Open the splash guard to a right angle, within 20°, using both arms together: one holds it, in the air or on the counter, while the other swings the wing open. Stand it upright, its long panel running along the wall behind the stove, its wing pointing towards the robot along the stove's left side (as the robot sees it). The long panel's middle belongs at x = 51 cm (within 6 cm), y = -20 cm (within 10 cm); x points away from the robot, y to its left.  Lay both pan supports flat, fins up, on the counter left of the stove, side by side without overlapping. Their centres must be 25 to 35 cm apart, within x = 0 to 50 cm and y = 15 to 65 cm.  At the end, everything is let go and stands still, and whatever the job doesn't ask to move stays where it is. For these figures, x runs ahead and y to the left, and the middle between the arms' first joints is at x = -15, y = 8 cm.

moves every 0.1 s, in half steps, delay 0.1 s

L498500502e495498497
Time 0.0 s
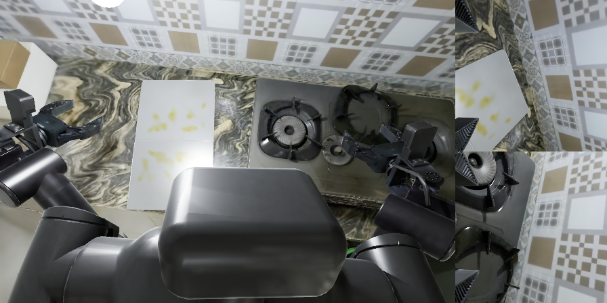C574 R594664314490558581599496514103e570656195 L397667330538559571588501452103e422660225

L495504505501500504500e484494488
L487510510501502506500e466488477
L485516510499502508500e450482467
L482524513498502510500e437472461
L487532510495502509500e427464457
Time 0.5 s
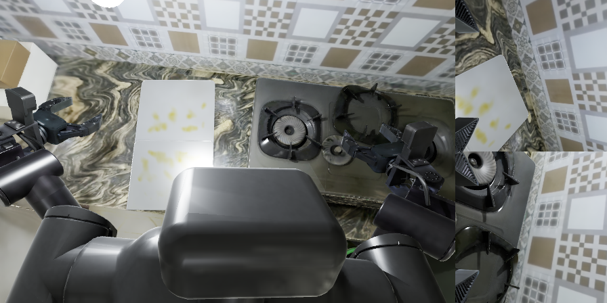C574 R594664314490558581599496514103e570656195 L394669334536559572588505452103e414656221

L489542506493502507500e420454454
L492552501489502508500e419446458
L495562495485500506500e420440464
L498568486483498505500e422436469
L496572476481496505500e430434476
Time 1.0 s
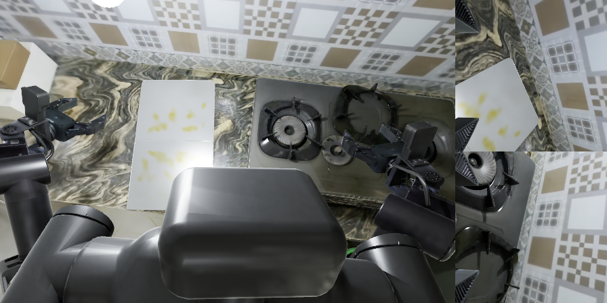C574 R594664314490558581599496514103e570656195 L393680336533565569588505453103e396644212

L497574470478496503500e437436483
L497570466478496503500e446442492
L495562466481496505500e457450496
L495548470484496504500e469462499
L497532478490498503500e482476499
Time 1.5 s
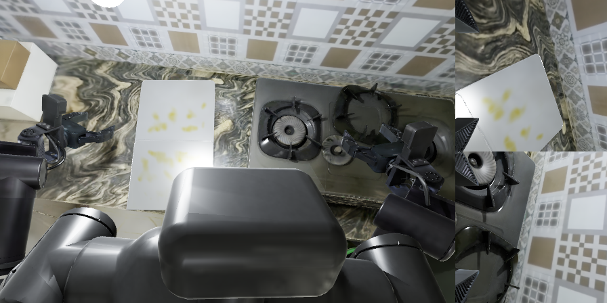C574 R594664314490558581599496514103e570656195 L393695330528575560590500457103e385632210

L498514488e492490499
L501506496
hold
hold
hold
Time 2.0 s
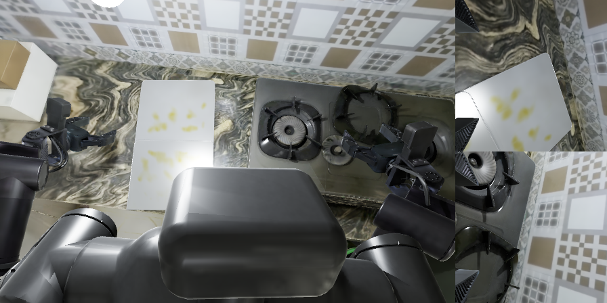C574 R594664314490558581599496514103e570656195 L393697328527577558590500457103e383630210

hold
R488502502500498500460 L500500500498496500472
R476502504500496500460 L500500500496492501472
R468502505500494500460 L502498502496492501476
R468504505498494500460 L500500500496492501489
R470504505498494500460e517494493 L502500500496492499500
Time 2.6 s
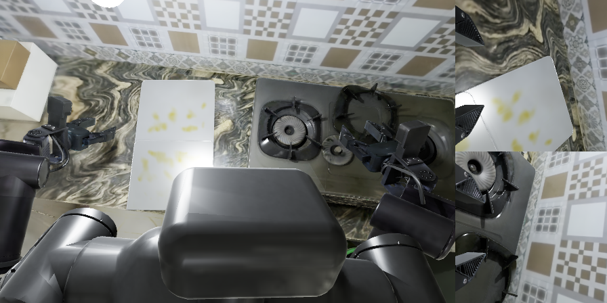C574 R589665315488558580598497517058e570655194 L392697328523579557592500462076e383631211

R471502507500494500460e519492493 L502500498496490499500
R472504504500494498460 L500500500496490501500
R470504503500494498469 L502500500498492500500
R468502505500494500482 L502500500498492500500
R468502505498494500500 L502502498496490501500
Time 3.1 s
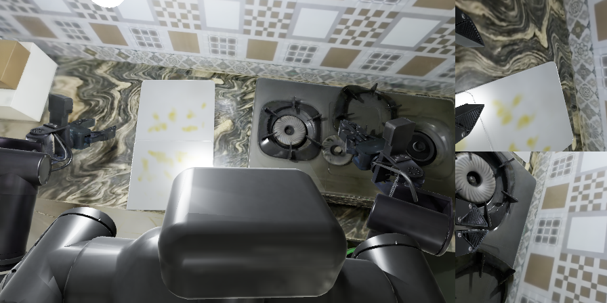C574 R581666316484558580597497522000e572655194 L392697328519581556595499469076e385634212

R470502505 L502500500496490501500
R471498507500494498500 L504498501496492499500
R469500507500494500500e518494499 L502500500496492499500
R469500507500494500500e518494499 L500498500496490501500
R472504504500494498500 L502500500496490501500
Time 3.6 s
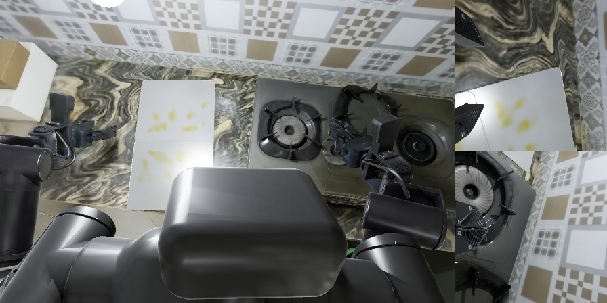C574 R574666317480559578596497526000e574654194 L391697327514583554597499477076e387637214

R470504505500494500500 L504498501496492501500
R470502505500494500500 L504500499496492501500
R471502507500494500500 L504500501498492500500
R469500507 L504500499496492499500
R471502507500494500500 L504500499496490499500e502506514
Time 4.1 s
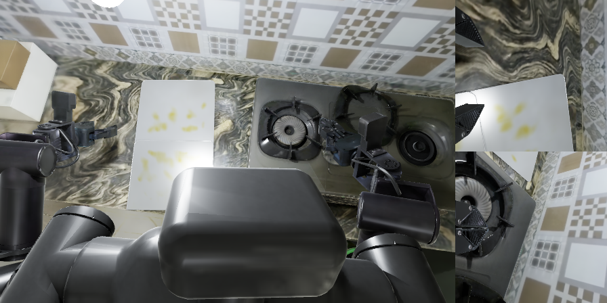C574 R567667319477560577595497530000e576654196 L392698327509585552599499484076e389640217

R468500505500492500500e518498509 L502498502498490500500e500504514
R468502505498494498500e520498511 L494500499496492503500
R473504506498496498500 L496500499496492501500
R467498507500494500500 L500500500496490501500
R469500507500494500500 L502500500496490501500
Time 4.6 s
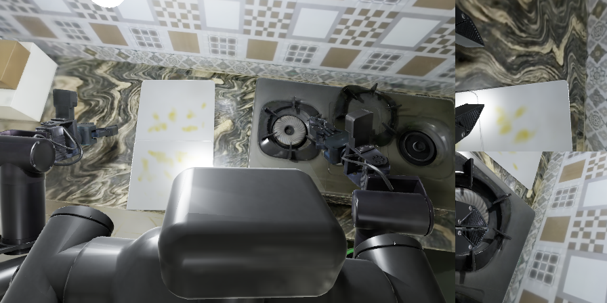C574 R559668320474561575594498535000e578655198 L391698327504587549600500492076e391642221

R471502507500494500500 L505498503496492499500e503506518
R471502507500494500500 L504498501496492499500e498502516
R470504505500494500500 L494500499496490503500
R470504505500494500500 L498498500496490501500
R471504507500494500500 L504500499496492499500
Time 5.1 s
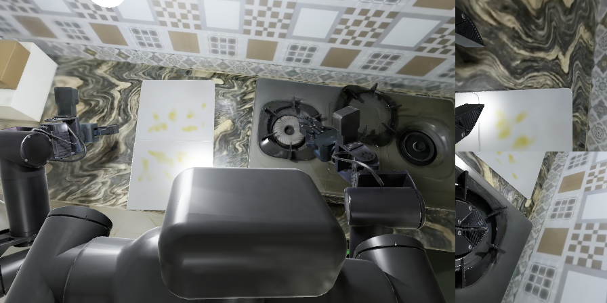C574 R552669321469560574592498540000e578655201 L393698327500589546600500500076e393645225

R471504507500494500500 L494500499496492501500
R473504506e513500518 L494500499496492501500
R473504506498496498500e513500518 L496500499496490501500
R475504506498494498500 L496500499494490503500
R469500507500492500500 L500502498494492501500e494496511
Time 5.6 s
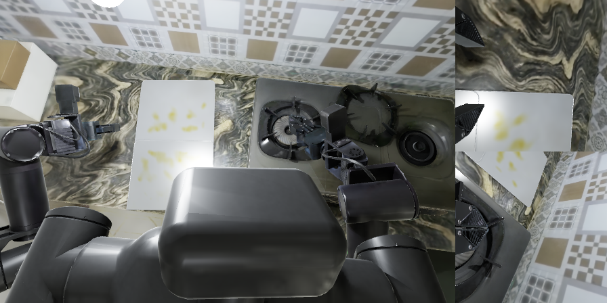C574 R545669322467561572590498543000e579656205 L392698326496590543600501508076e393645228

R470504505500494500500 L500502498496494501500e493496509
R470504505500494500500 L495502497496492503500
R470504505 L499502496494492501500
R471504507500494500500 L504502499496492499500e484486504
R471502507498494500500 L502500502496492501500e471474496
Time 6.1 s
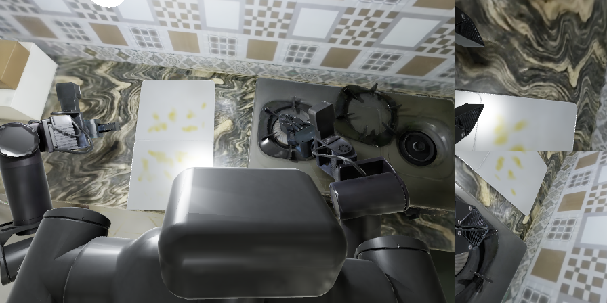C574 R537670324463561570588498548000e579657209 L392698327493591540599501516076e392645231

R471504507498494500500 L495506491492494503500
R469502507 L497506490494494503500
R469504507500494500500 L499502496496492501500e475476498
R469504507500494500500e506500523 L502502498496492501500e467468497
R471506507500494498500 L492506489493494505500
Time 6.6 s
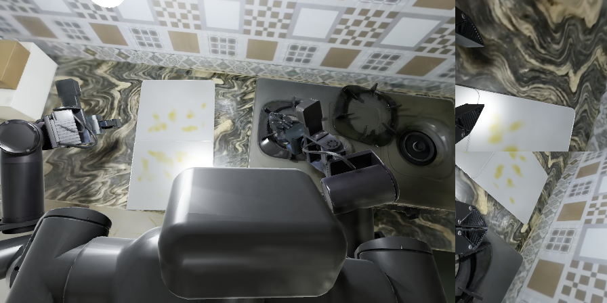C574 R530671325459562568585499552000e578657213 L391698327489593536597502523076e388640231

R473506506 L498506490492494503500
R470506505498494500500 L501504496494492501500
R470504505498494500500 L500500500496492501500e483482507
R473506506 L500500500496492501500e481478505
R471506507498496500500 L497502494494494503500
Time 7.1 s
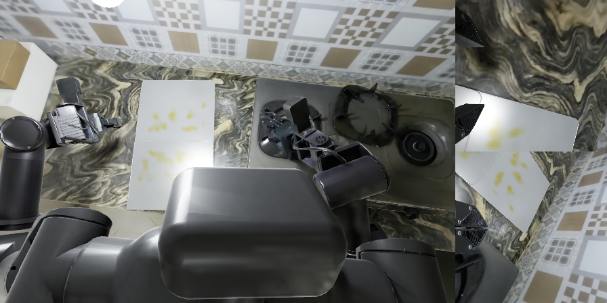C574 R523673326458563566583499555000e578658218 L391698326486594531595505530076e384637232

R469508507 L499504494494494503500
R469508509498496498500 L500502498494494501500
R469510507498496498500e497500523 L500500498496492501500e485480508
R471508507500496500500 L500498500496492503500e481474507
R475508506500496498500 L499502494494494503500
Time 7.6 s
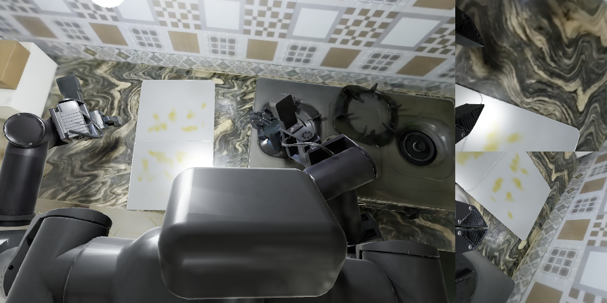C574 R516675328456564563582500558000e576658223 L391699326482595526592507537076e382634233

R474510504498496498500 L499502494494494501500
R473508508498496498500 L500500498496494501500e485478510
R473512508 L500500500496492503500e479470511
R473512508498496498500 L499500494494494503500
R470514505 L501502494494494501500
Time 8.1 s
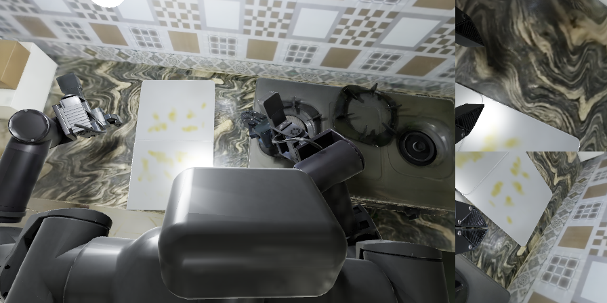C574 R509678329455566560580499560000e574659228 L391699325480596521590509543076e379629236

R473512506498498498500 L500500498496492501500e486476514
R470514505498498498500e493498523 L500500500496492501500e480466515
R471512508498496498500e496496527 L497500496495494505500
R479512509 L499500496494494503500
R477514508498498498500 L502500500496494501500e486474516
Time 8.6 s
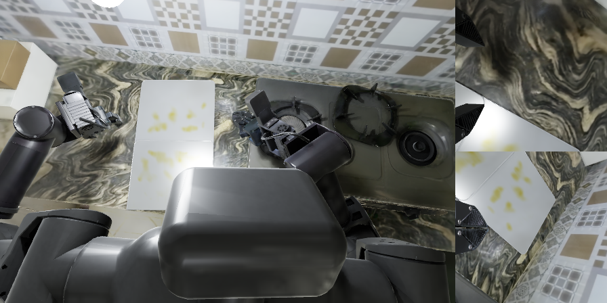C574 R503681330455568558578499562000e572659232 L391699324477596516586512550076e376625238

R475518506496498499500 L500500500496492501500e483464519
R475518506495498497500 L495498497494494503500
R475516506 L500498498494494503500
R475516506498498498500 L500500500496492501500e493480517
R475518506495498497500e496494525 L504500501496492499500e491472520
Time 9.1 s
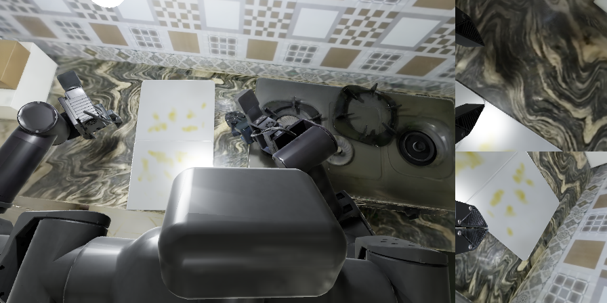C574 R497686331455570555577500563000e568659236 L391700324477597510581514556076e375621242

R475516508e496494529 L496496499494494503500
R479514511497500496500 L498498500496494503500
R479518507 L502500500496494501500e496486515
R477518506498498498500 L506502497496492501500e495480517
R479522505495500497500 L498496500496492503500
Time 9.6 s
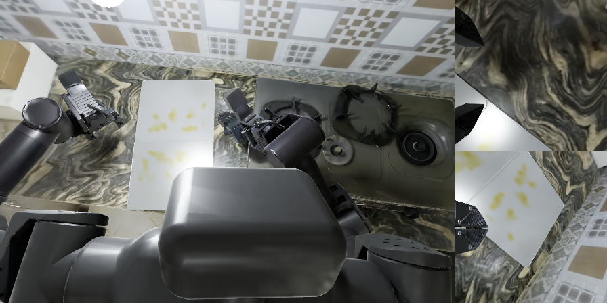C574 R492691333456573553577500564000e565658241 L391700323475597505577517561076e374618245

R479520505 L500496500496494501500
R477518506495500497500e496492525 L502500502496492501500
R479522505495498497500e499490531 L504502499496492501500e499488518
R484518515497500494500 L506502499496492499500e497480519
R483522507 L496494503496494503500
